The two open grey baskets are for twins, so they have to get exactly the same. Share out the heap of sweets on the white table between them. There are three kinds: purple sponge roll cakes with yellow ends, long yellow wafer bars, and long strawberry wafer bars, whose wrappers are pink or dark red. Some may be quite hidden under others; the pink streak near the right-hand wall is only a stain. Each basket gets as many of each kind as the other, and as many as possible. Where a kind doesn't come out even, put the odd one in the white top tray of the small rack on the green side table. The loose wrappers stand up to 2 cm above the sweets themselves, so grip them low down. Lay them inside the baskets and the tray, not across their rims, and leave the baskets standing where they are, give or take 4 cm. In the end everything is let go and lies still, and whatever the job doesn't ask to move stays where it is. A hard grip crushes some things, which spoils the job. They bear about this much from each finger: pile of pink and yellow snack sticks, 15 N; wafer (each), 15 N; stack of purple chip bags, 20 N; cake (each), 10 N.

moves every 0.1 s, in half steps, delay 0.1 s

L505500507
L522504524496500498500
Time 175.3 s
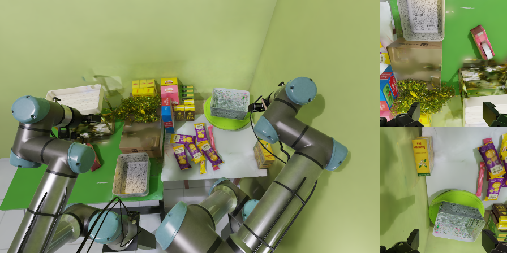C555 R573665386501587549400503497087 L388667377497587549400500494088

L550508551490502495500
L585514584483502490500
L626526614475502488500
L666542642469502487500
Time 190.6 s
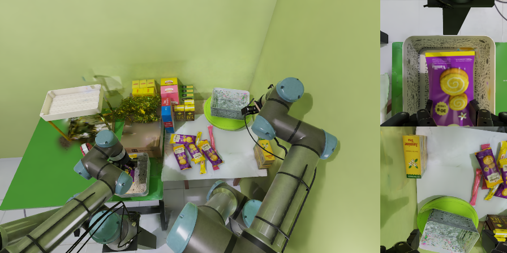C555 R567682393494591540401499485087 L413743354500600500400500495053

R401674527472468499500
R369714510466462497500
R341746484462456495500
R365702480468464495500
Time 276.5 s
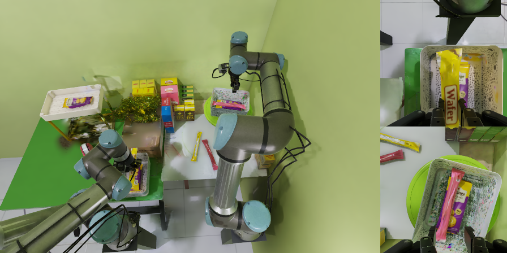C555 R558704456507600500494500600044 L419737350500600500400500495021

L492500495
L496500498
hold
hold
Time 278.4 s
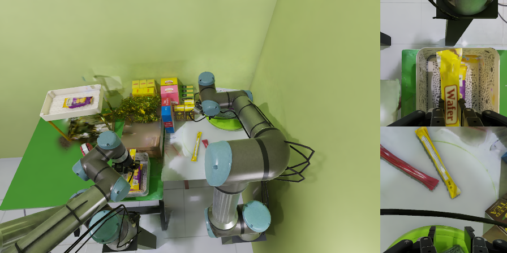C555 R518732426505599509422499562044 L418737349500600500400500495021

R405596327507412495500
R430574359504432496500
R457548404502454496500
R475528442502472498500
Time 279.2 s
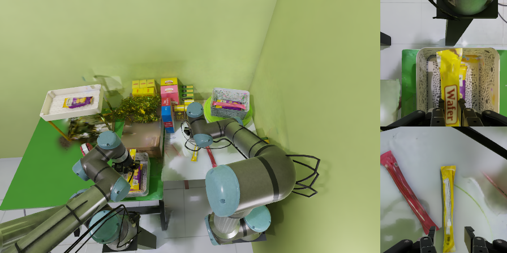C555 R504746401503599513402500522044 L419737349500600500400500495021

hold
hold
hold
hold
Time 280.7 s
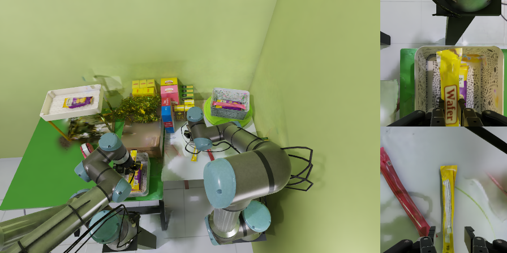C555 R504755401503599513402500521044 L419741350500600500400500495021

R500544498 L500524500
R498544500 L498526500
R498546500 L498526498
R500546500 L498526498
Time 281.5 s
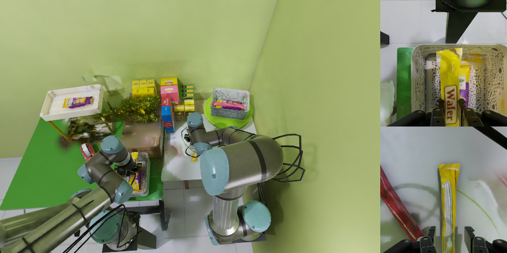C555 R504765401503599513402500521044 L419747350500600500400500495021

R500534498500500500478 L498524500
R500524500500500500478 L498524500
R500516500500500500478 L498526498
R500510500 L498526498
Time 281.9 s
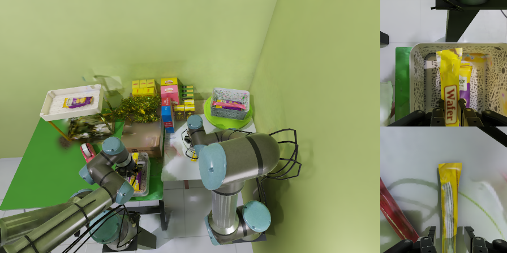C555 R504768401503599514402500521036 L419749350500600500400500495021

R500506498500500500493 L498526498
R500504498 L498526498
R500492498 L500524500
R500480498 L500524500
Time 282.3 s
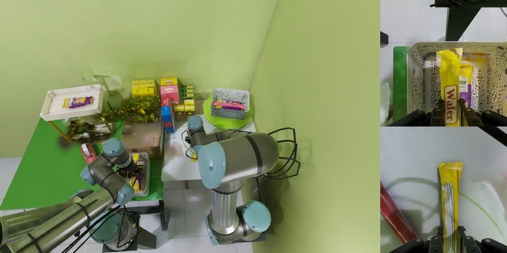C555 R504769401503599514402500521022 L419752350500600500400500495021

R500468500 L500524500
R500458500 L498526498
R500452502 L498526498
R500450502 L498526498
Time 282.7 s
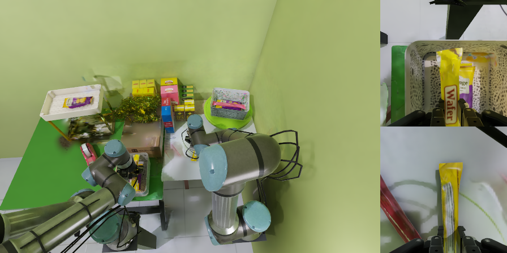C555 R504766400503599513402500521022 L419755350500600500400500495021

R500450502500504500500 L498526498
R500450502500508500500 L498524498
R500450502500510500500 L498524500
R500448502500512500500 L500524500
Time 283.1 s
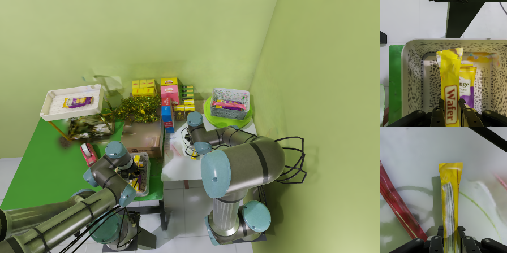C555 R504761400503599513403500522022 L419757350500600500400500495021

R500448502500514500500 L500524500
R500448502502514500500 L498526498
R500448502502514500500 L498526498
R500448502502514500500 L498526498
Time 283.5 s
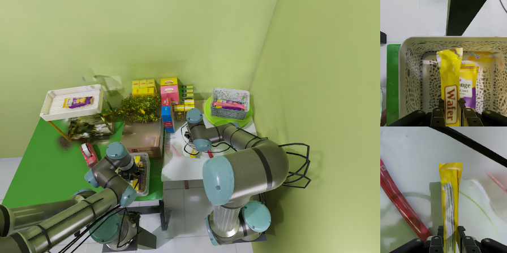C555 R504755400504599513404500528022 L419760350500600500400500495021

R502448502500514498500 L498524498
R502448502500514498500 L498524498
R502448502500516498500 L498520498500500500512
R500448502500516500500 L498514498500500500512
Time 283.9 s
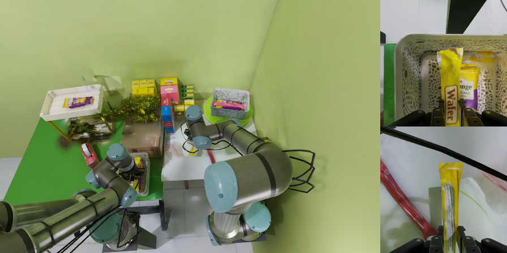C555 R504750400505599513406500533022 L419762350500600500400500495021

R500448502500516500500 L498510500500500500512
R500448502502514500500 L500506500498500500512
R500448502502514500500 L500492500498500500507
R500448502502514500500 L498482498
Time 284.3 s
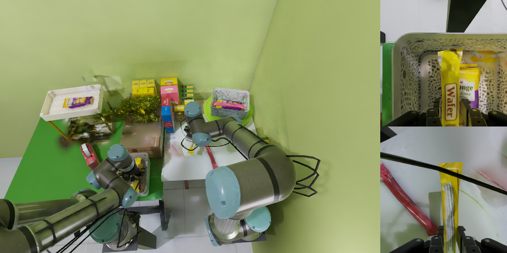C555 R504744400505599512408500539022 L419764350500600500400500495033

R500448502500514500500 L500470500
R502448502500514500500 L500462500
R502448502500514500500 L500458500500500500510
R502448500500514500500 L500456500500500500510
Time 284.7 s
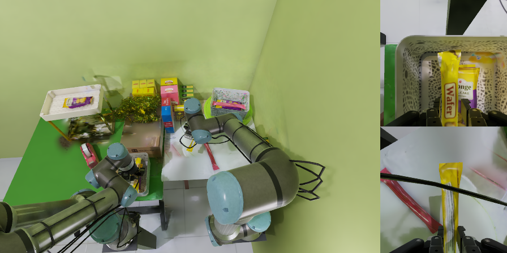C555 R504739401506599512410500544022 L419761349500600500400500495033

R500448500500514500500 L500454500502500500510
R500448500502514500500 L500454500502500500510
R500448500502516500500 L500454500502500500506
R500448502502516500500 L500454502
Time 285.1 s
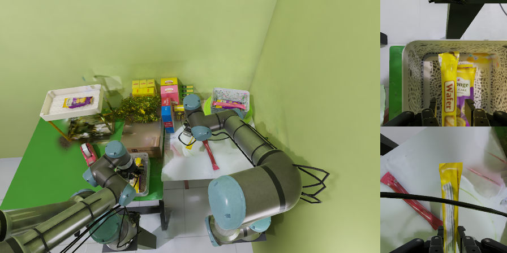C555 R504732400507599511413500550022 L419755349500600500400500495043

R500448502500516500500 L500454502
R500448502500514500500 L500454502
R502460500500510500500 L500464500
R502472500500508498500 L500474500
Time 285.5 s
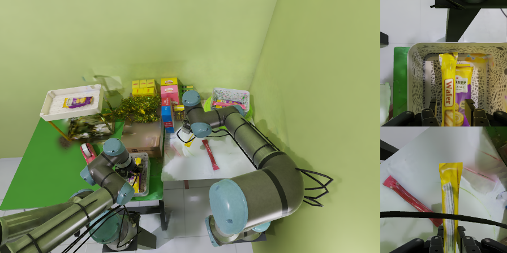C555 R504728401507599511416500555022 L419750349500600500400500495043

R502482500 L500486500
R500488500 L500492500
R500490500 L500496500
R500492500
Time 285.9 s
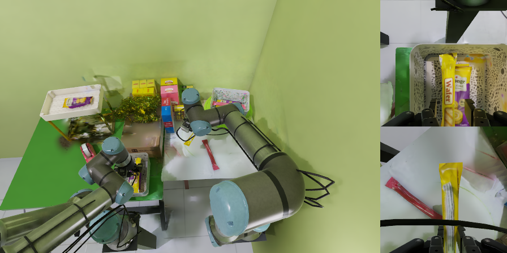C555 R504726401508599511418501557022 L419748349500600500400500495043

R500494500
R500496502
hold
hold
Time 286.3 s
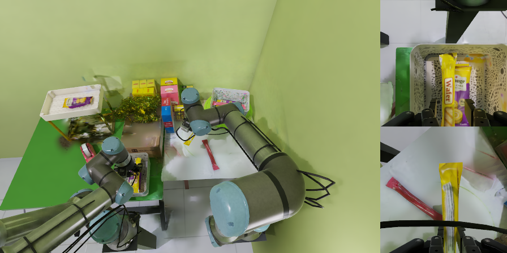C555 R504725401508599511418501557022 L419748349500600500400500495043

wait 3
R505500512500504502500
R520492546500518502500
R541484596500540502500
R573476651500566502500
R608472701498590502500
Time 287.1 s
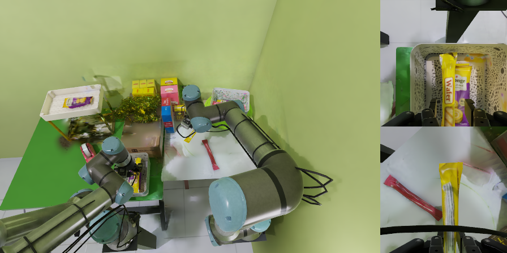C555 R506724406509599511422500563022 L419748350500600501400500495043

R647474738498608502500
R627482692498588500500
R652490701500596500500
R675498699500600500500
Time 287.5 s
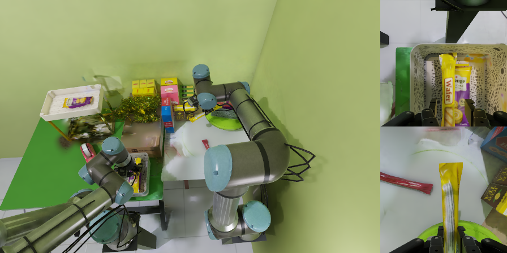C555 R519720431511599506451500587022 L419748349500600500400500495043

R644500656500580500500
R665506656500586498500
R668512642500584498500
R667516628500580498500
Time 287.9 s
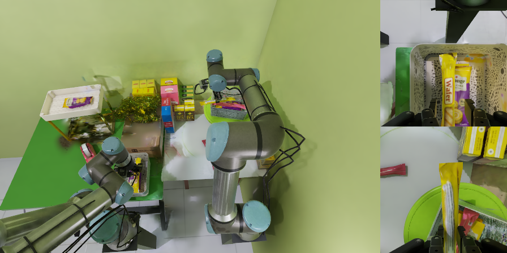C555 R540720454513599501490500599022 L419748349500600500400500495043

R641516601498564498500
R600514567498544498500
R561510540498526500500
R532506519500514500500
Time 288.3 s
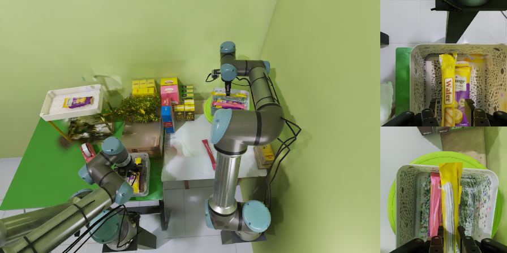C555 R556721465514599498515500599022 L419748349500600500400500495043

R517504510500508500500
R508502503
R504502502
hold
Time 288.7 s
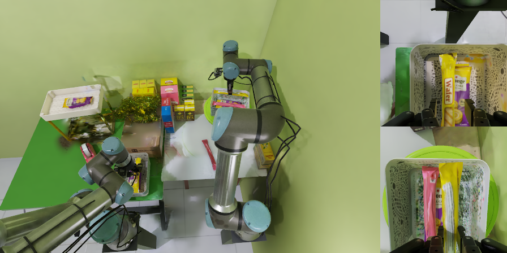C555 R557722466514599498518500598022 L419748349500600500400500495043

hold
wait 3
L507496507
L530484519496498498500
L565468540492496497500
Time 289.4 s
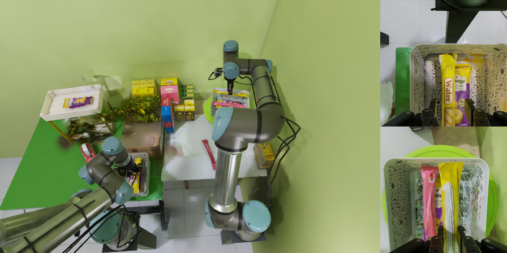C555 R558722467514599497519500598022 L419748350500600500400500495043

L611450562488492495500
L659440587485488493500
L705438607481486492500
L748448621477484492500
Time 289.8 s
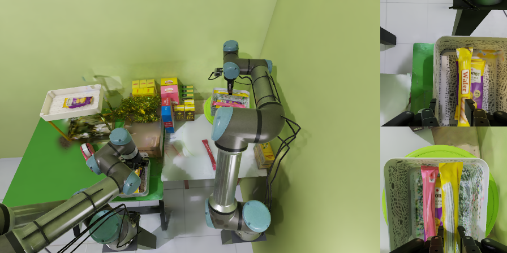C555 R558722467514599497519500598022 L430743356502600496400502492043

L702464597480488494500
L728480601478486494500
L750502601476484496500
L702508579480488496500
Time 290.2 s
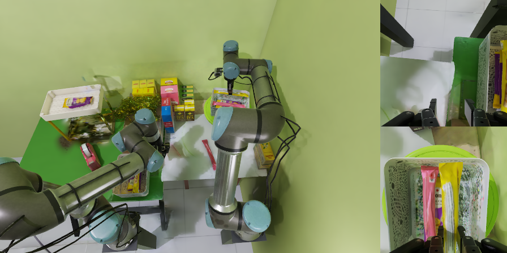C555 R558722467514599497519500598022 L457737369505599488401504486043

L730526581478486496500
L744548574478484498500
L696542558482488498500
L710560553480488500500
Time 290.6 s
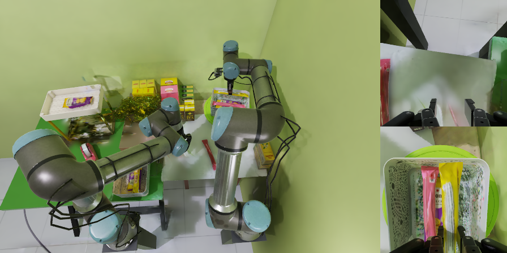C555 R558722467514599497518500598022 L484739379508598479402504480043

L707574543480488500500
L706584537480488502500
L686584527482488502500
L643570519486490503500
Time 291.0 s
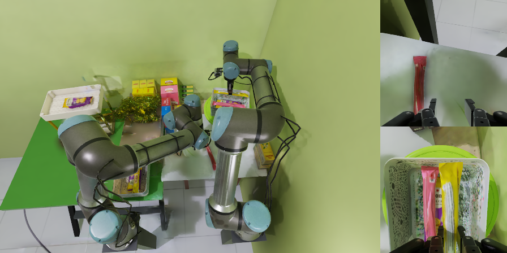C555 R558722467514599497518500598022 L509747385509596472403502474043

L595550511490494501500
L556530505494496501500
L530516501
L514508499
